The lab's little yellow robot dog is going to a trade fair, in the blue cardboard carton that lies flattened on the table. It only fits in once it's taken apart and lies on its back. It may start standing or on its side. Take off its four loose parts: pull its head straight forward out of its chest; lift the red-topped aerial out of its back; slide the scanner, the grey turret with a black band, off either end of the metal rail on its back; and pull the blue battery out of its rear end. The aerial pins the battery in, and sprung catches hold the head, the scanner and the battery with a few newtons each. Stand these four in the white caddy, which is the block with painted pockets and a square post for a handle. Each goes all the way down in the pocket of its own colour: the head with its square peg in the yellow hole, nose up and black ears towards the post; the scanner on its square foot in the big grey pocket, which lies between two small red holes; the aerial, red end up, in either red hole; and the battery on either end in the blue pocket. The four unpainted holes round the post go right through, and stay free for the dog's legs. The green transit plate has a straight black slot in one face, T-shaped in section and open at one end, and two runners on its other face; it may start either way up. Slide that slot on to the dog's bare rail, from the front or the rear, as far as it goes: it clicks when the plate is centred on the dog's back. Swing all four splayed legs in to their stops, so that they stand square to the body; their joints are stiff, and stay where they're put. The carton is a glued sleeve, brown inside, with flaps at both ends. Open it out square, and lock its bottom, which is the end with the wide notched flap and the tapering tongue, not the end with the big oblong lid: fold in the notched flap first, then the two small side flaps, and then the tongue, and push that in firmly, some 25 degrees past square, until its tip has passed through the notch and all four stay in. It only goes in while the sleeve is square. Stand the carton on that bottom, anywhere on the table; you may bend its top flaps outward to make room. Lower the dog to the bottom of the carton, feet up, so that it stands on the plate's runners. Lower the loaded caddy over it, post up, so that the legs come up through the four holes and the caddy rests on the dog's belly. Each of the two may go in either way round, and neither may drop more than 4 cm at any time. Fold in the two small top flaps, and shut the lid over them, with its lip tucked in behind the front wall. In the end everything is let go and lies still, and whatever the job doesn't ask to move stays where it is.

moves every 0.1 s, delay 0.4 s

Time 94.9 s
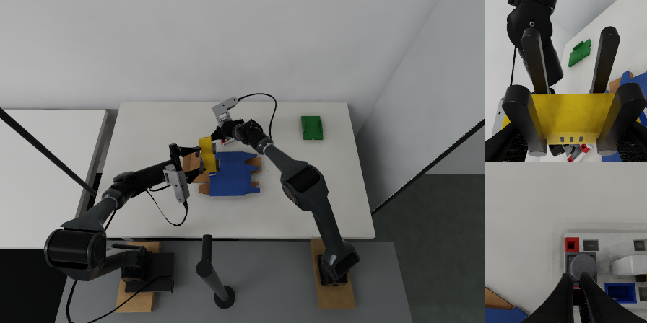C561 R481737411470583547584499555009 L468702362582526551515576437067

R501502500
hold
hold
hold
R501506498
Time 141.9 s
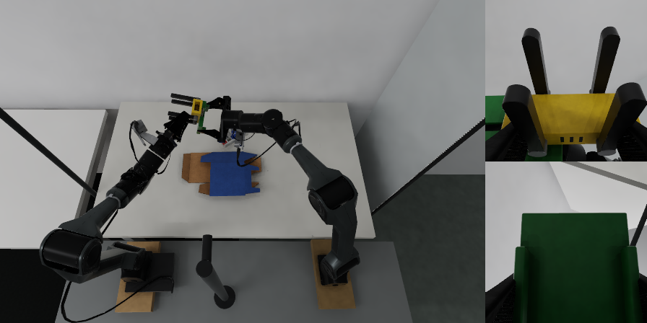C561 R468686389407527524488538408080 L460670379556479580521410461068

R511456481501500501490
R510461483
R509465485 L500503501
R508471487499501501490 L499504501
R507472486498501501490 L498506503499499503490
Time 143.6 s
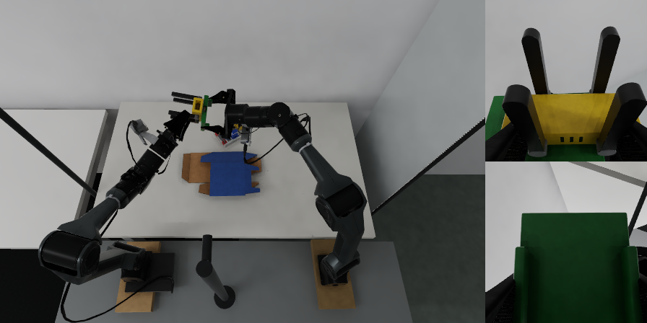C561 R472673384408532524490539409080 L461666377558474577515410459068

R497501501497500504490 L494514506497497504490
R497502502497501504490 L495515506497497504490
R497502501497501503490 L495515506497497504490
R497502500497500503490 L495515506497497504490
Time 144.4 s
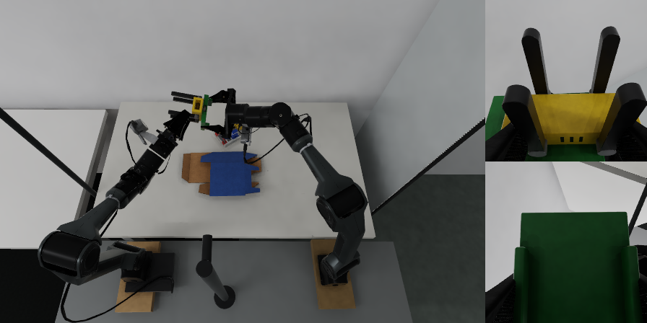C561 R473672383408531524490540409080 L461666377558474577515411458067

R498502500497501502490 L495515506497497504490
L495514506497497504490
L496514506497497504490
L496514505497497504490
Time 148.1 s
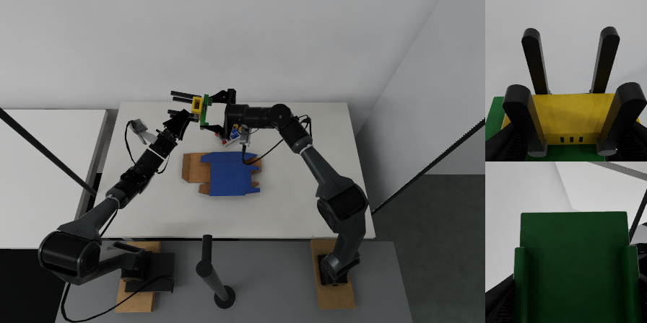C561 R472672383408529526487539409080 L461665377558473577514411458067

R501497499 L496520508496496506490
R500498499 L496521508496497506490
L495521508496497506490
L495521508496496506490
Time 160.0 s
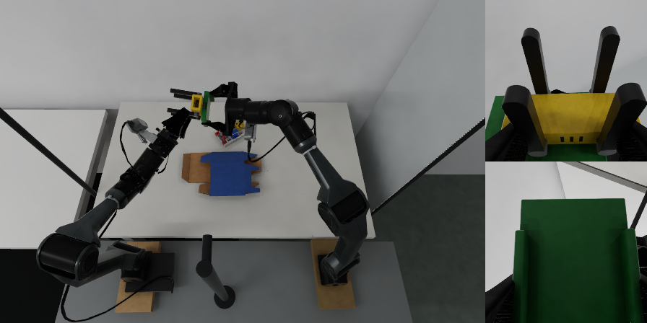C561 R475662379412538529490545411080 L463659374560466572507412452067

R499493498498501503490 L493522511495495506490
R499493498498501503490 L493522511495495506490
R499494497500501503490 L493522511495495506490
R499494496 L494522511495495506490
R500494497502502502490 L493522511495495507490
R500494498504502502490 L493522511495495507490
R499493498505502502490 L492522512495494506490
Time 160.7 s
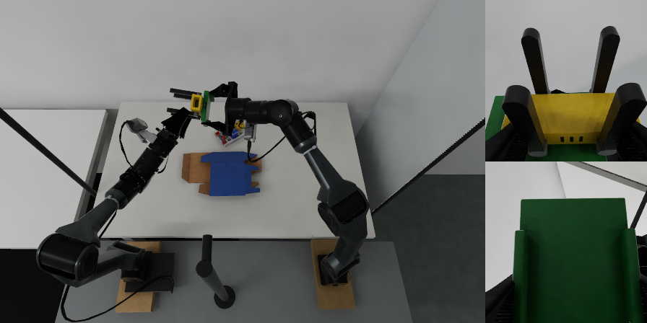C561 R475662379412538529489544411080 L463659374560466572507412452067

R499494499506501501490 L492523512495494506490
R499494500506501500490 L492524513495494506490
R498495501507501500490 L492525514494494506490
R499493502508502500490 L491525514493493506490
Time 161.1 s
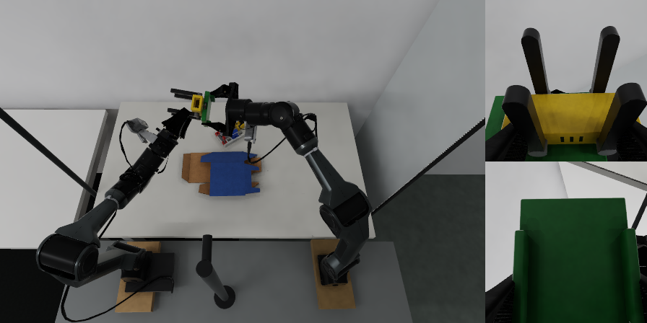C561 R475661378412537531487545411080 L463659373561465571507413452067

R499491504509502500490 L491526514493493506490
R499491503508501499490 L491526515493494506490
R500490503507501499490 L492527515492494506490
R500490502506500499490 L492527515492494506490
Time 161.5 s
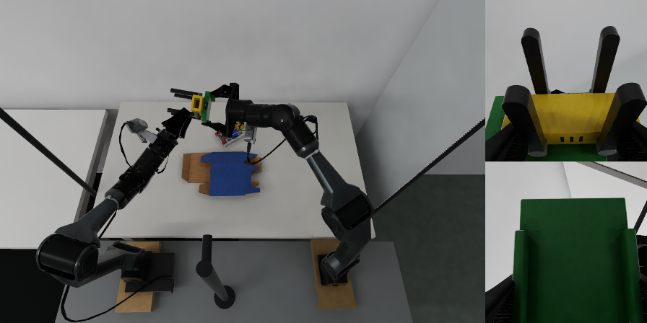C561 R475661378412535533486546413080 L464658373561464571507414450067

R500489501505500500490 L492528515492494506490
R500489501505500500490 L492529515491494506490
R501488501504500500490 L492530516491494506490
R501489500502500500490 L492531516491493506490
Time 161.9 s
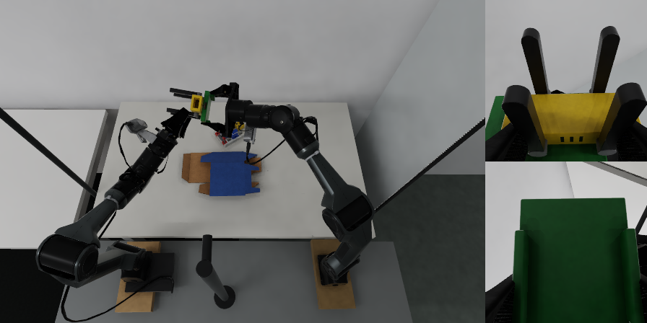C561 R475660377412534534485548413080 L463657373561463570507414449067

R501490499 L492531516491493506490
R500491500 L491532517490493506490
R500491500 L491533517490493507490
R500491501 L491533517490493507490
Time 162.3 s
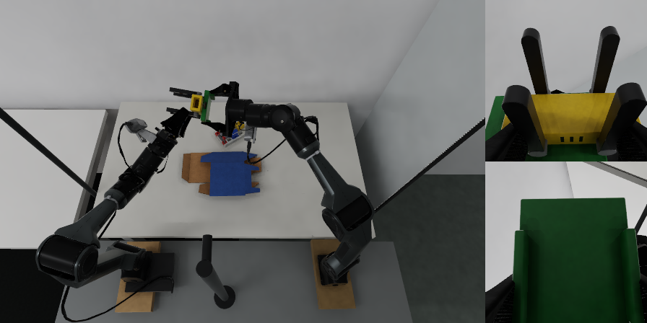C561 R475659377413535533487549414080 L464656372561462569506415448067

R500491501 L491533517491493507490
R500492501 L491533517491493507490
R500492501 L491533517490493507490
R500492501 L491532517491493507490
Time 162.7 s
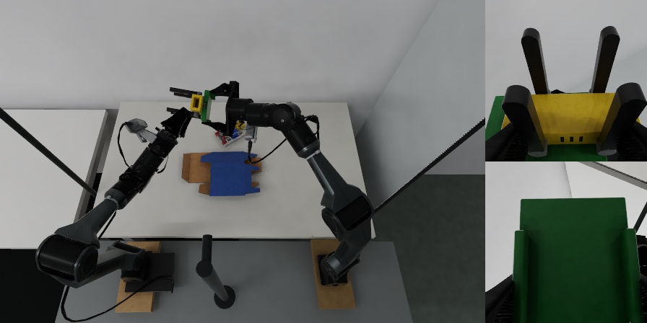C561 R476658377413536533487549414080 L464656372561461569505415448067

R500492501 L491532517491493507490
R500492501 L491533517491493507490
R500492501 L491532517491493507490
R500492501 L491532517491493507490
R500492501 L491532517491493507490
R500492501 L491532517491493507490
R499503506499501501490 L491532517491493507490
R498513510497501501490 L491532517491493507490
R497519513496500501490 L491532517491493507490
R496520512496500501490 L491531517491493507490
R495522513496500501490 L491530516492493506490
R495523513497500500490 L491528515493494506490
R495524513497500500490 L492526514493494506490
R495524513497500499490 L492524513493495505490
R496525513496500498490 L493524512494495504490
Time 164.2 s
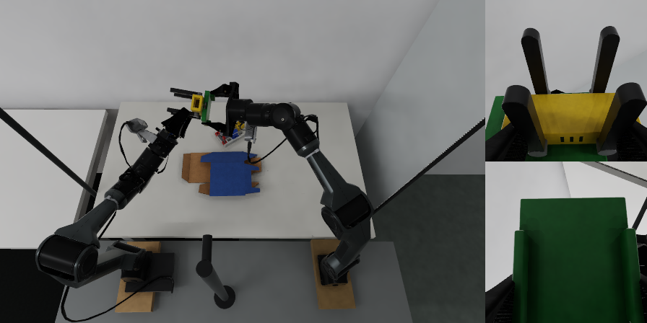C561 R475660378412535531487546412080 L463657373561464571507414450067

R497523512497500498490 L494523512494495504490
R496524512497500498490 L495522511494496504490
R495525512497499499490 L495520510495496504490
R494526513 L495520510495496504490
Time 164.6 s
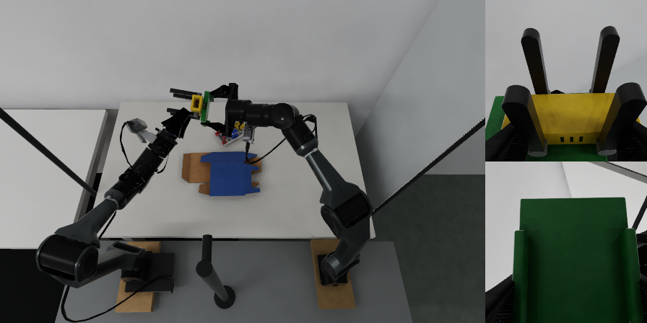C561 R474662379411533530487545411080 L463659374560466572509413452067

R495525512 L496519509495497503490
R496524511498500498490 L497518508495497503490
R497523510498500498490 L497517508495498503490
R497522509498500497490 L497517508495498502490
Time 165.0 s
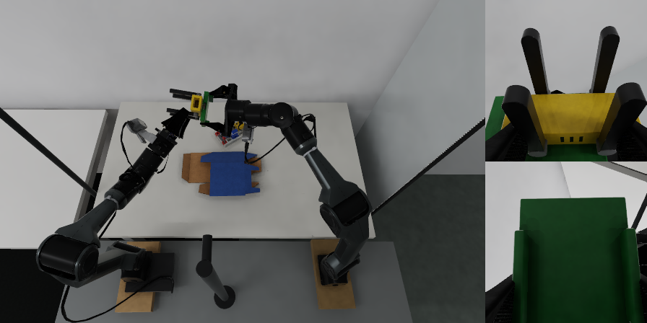C561 R474663380410532529487544411080 L462660375559467574511413452067

R497522509498500497490 L498516507496498502490
R497521509498500497490 L498516507496498502490
R497520508498500497490 L498515507496498502490
R498516506499500497490 L498512505497499502490
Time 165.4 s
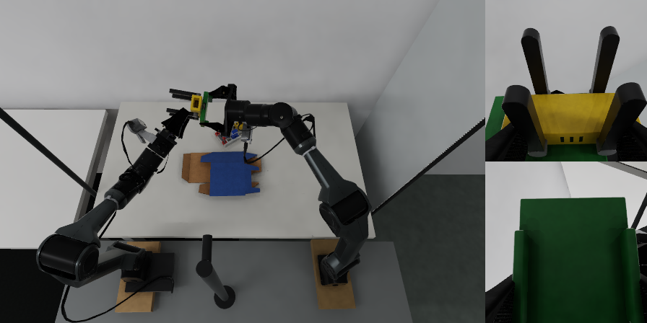C561 R473664380409531528487543411080 L462661375559468574512413453067

R500510504 L499507503
R501506502 L500503501
R501504502
R501503501
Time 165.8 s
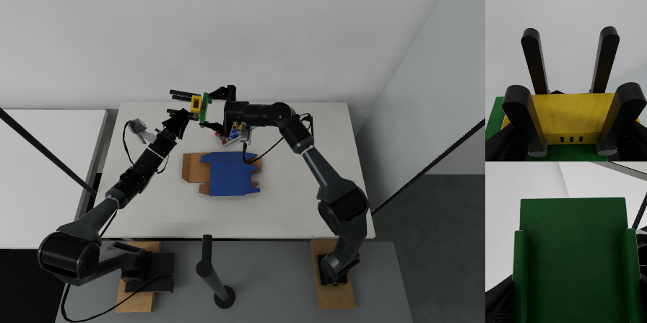C561 R473667381409532528487541410080 L461663376558471576513412455067

R501502501
R501502501
hold
L500500500500500500521
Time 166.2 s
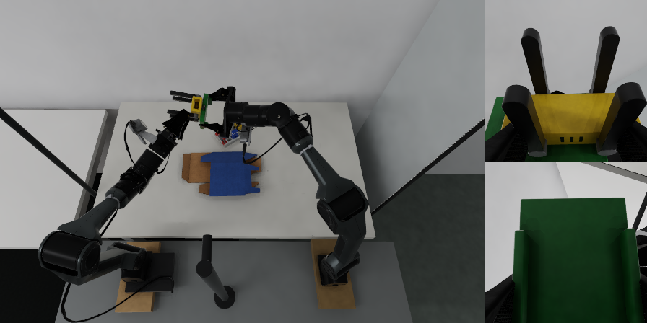C561 R472668382410533528486540409080 L461665377558472576514411456067

L500500500500500500521
L501498499499500499516
R501503504 L504484492502504493500
R502504506 L505479491504504492500
R502504505 L504479491504504493500
R502503505 L503481492504503494500
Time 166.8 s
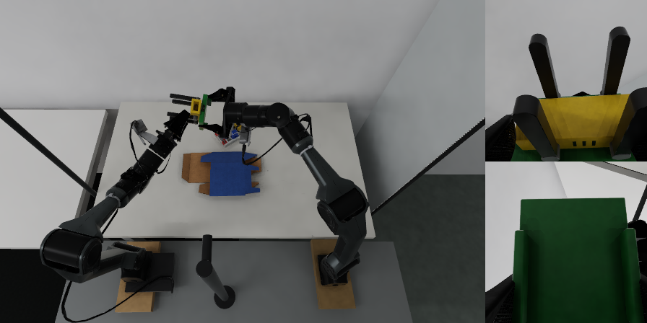C561 R472668381409532527487539409080 L460670379557479579523411460086

R502503505 L501486495503502496500
R502503505 L501492498502501498500
R501503504 L501494498
R501504504 L501494498
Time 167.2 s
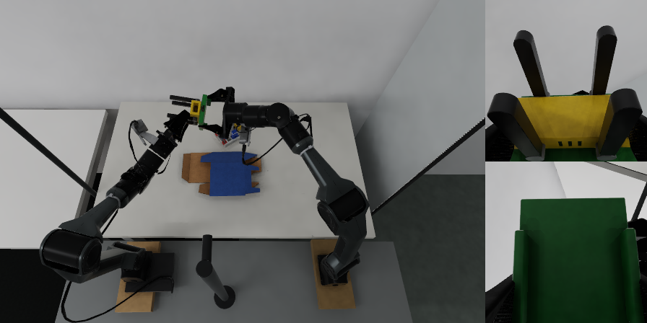C561 R472667380409532526488540409080 L460668378558477578518410460087

R501504504 L501495498
R501504503 L501496499
R501504503 L501496498
R501504503 L501496498
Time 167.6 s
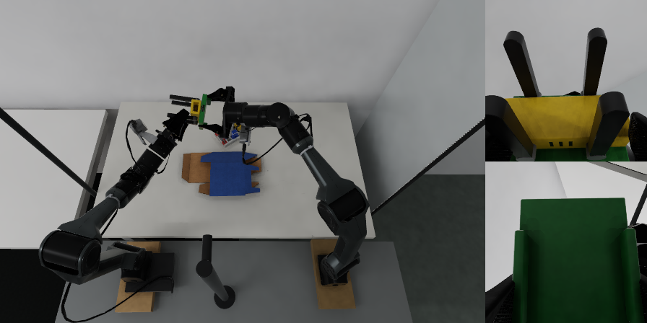C561 R472667380409532526488541409080 L460667378558475578516410459087

R501503503 L501496499
R501503503 L501496499
R501503502 L500497499
R501503502 L501497499
R501503502 L500497499
R501503502 L500498499
R501503502 L500498499
R500503502 L500498499
R500503502
R501503502
R501503502
R500503502
R500503502 L500503500500500500494
R501502501 L499507501499499500494
R501503501 L499509502
R501503502 L499511502498499500500
R501503502 L498513503497499500500
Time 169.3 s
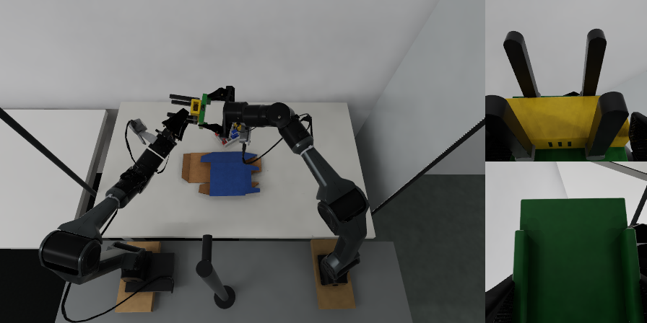C561 R472666380409532527488541410080 L460667378558474578516410459087

R501502501 L496514504497498499500
R501502501 L495515504498497499500
L495513504498497499460
L495512505497497500460
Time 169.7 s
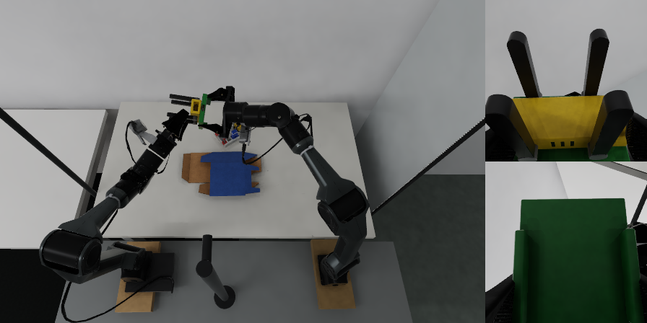C561 R472667380409532527488541409080 L460667378557474578516411458083

L497508503497498499471
R501499502 L497507502498498500472
L497507502498498500473
L497507502498499500473
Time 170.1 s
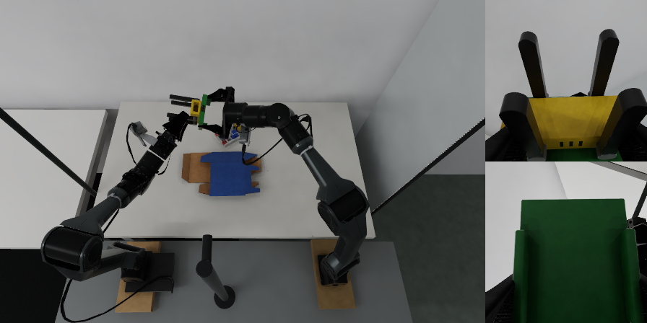C561 R472667380409532526488540409080 L460669378556474578516411458068

L497507502
L497506502
R501498501 L498505502
R501497501 L498504502
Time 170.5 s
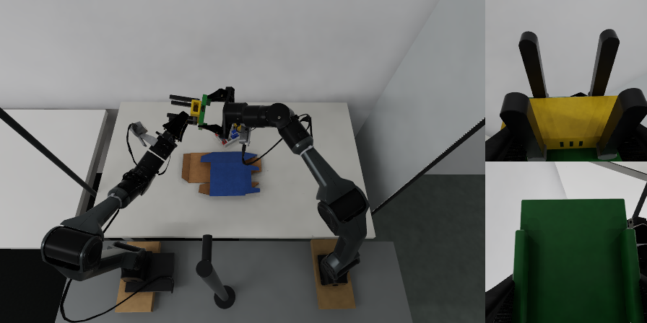C561 R472667380409532526488540409080 L460669378556473578516411458068

R501497501 L499503501
R501497501 L499503501
R501497500 L500503501
R501497500 L500503501
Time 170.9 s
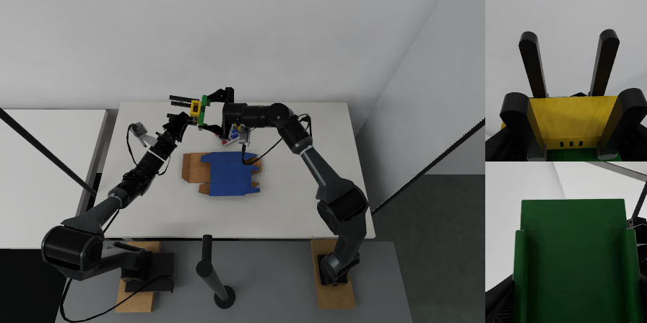C561 R471668380409532526488540409080 L459670378556474579516410459068

R501497500 L500502501
R501498500 L500502501
R501498500 L500502501
R501498500 L500502500
R501498501 L500502500
R501498501 L500502501
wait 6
R500499500500500500515
R500499500500500500515
R499499499500500500511
R494499493
R494499493
R494499493
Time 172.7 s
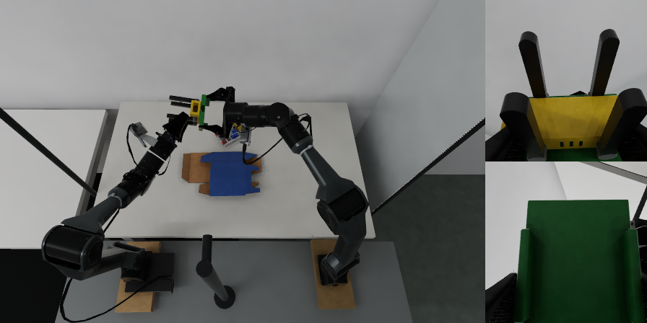C561 R473668382410533528487541410088 L459670379555474579516410459068

R509503494500498500500 L498502503500498501490
R524508495501498498500 L496504507500497503490
R532511496502498497500 L494505509499496504490
R523514501507496493500 L488512517499492509490
R511518504512494489500 L483517524500488515490
R499523503514492486500 L479521528500486520490
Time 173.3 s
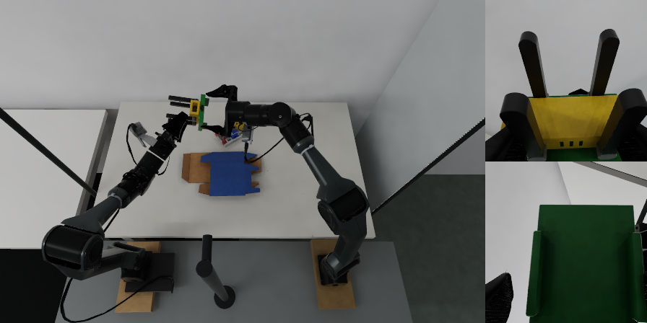C561 R475669383410533529486542410094 L459671379555475580517410460068

R497529506515492484500 L476522529500485521490
R497534508515492483500 L475521527500485522490
R496536509515491482500 L474521526500486522490
R496535507515491482460 L473520524499487523490
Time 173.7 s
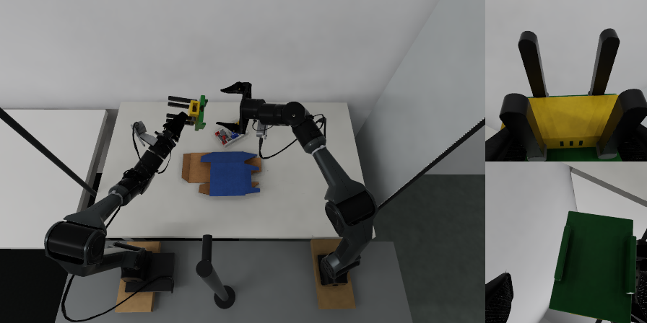C561 R484670388413535535489554416094 L456676383552483584530412463068

R496533507515490482460 L472520523498488523490
R496532505515490481460 L472520522498489523490
R496532505515490481471 L471521520498490523490
R496531504514490481484 L470521518497491524490
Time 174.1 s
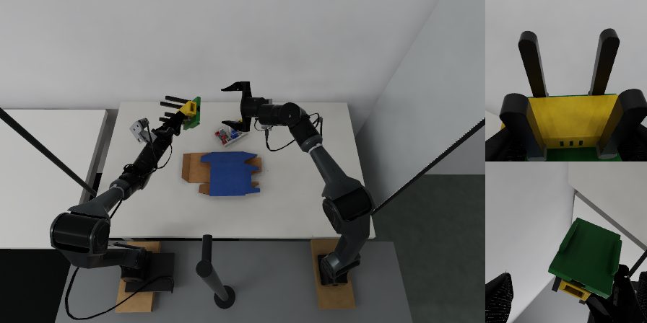C561 R486677394418542538503570429087 L448686391542497591555422472068

R495530503514489481495 L470521517496492524490
R495530502514488481500 L469520515495493524490
R495529502514488480500 L469520514495494524490
R495529502514488480500 L468521512494495524490
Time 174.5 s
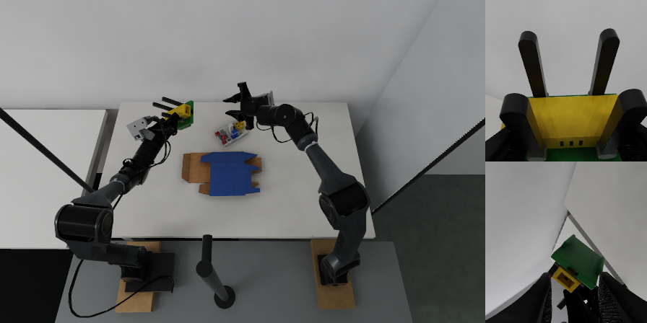C561 R488684400424549542521581445035 L439697398531511595576437483068

R496528501514488480500 L468521511493495524490
R495526501514488480500 L468522509492496524490
R495526500514488481500 L468523507492498524490
R495520496509490486500 L478513505495499517490
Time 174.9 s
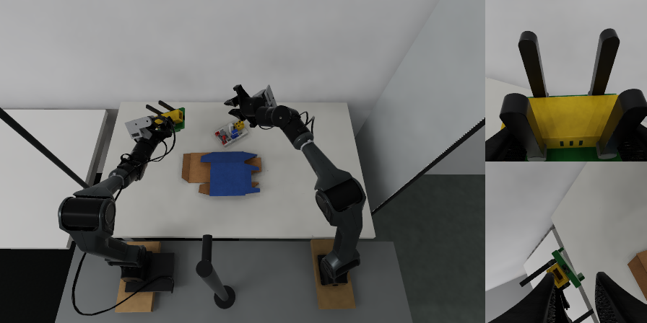C561 R489691404429555544541583462033 L430707402519526595591458493068

R495519495507491487500 L483516501494501514490
R495519496507491486500 L484520498492501514490
R495518496507491487500 L486521498492502513490
R495519497509490485500 L488526499494502511490
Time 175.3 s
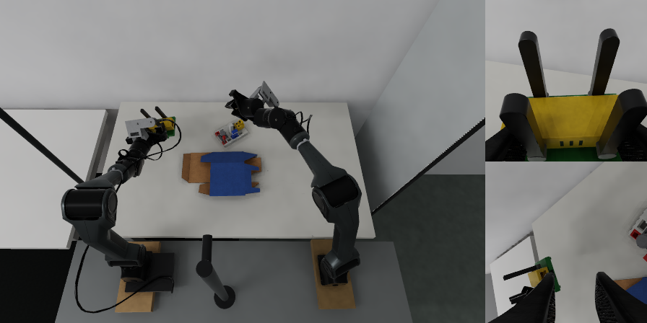C561 R490698408436560547559578481033 L420718403508540591598481500068

R495519497511489484500 L491530500497501508490
R494515495508491487500 L495519501500501505490
R495517495508490486500 L497512503504501504490
R495520496509489484500 L498506506507501502490
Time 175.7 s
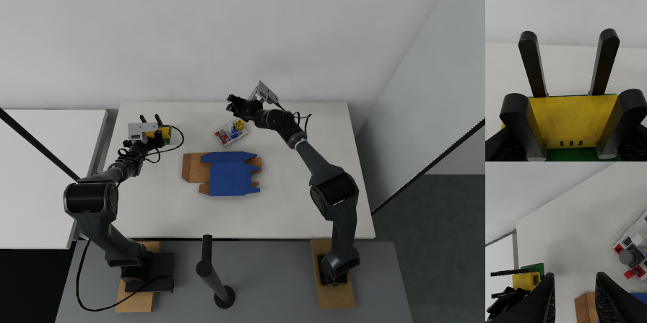C561 R491702410440564548570571492033 L415727402503551586600494499068

R495522498511487482500 L499503506507501502490
R496524498512486481500 L499503503505501502490
R496523497512486480500 L499502501503500501490
R496522497512486480500 L499502500
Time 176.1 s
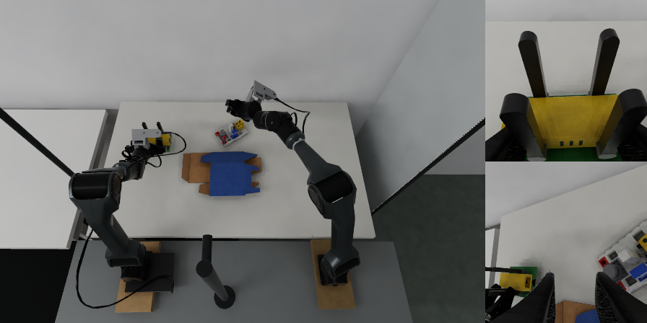C561 R492706412444566550579561507033 L414737402502553585600498499068

R496522497511486481500 L500502499
R496521496510487482500 L500502497
R495515494507490487500 L500502497
R495513493506491489500 L500502497
